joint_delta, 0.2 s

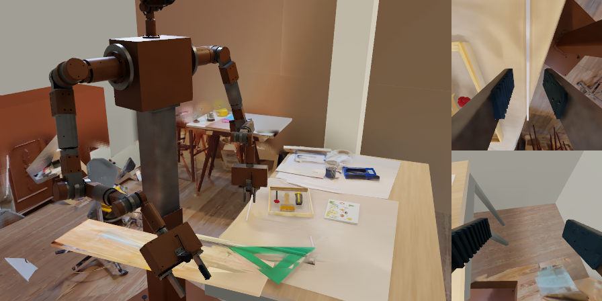R joints 110 -78 -85 -79 16 53 -7, 601 -396 147, 75 0 -67, -2 -100 -1, 88. L joints -92 -71 148 -111 -12 95 -2, 298 261 54, 1 0 -100, -85 -52 -1, 35. Torso joints 457. Base. Camera 1259 -1034 873, -61 72 -34, 76 65 0

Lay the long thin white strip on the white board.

L507492482522505490523498 B500500500
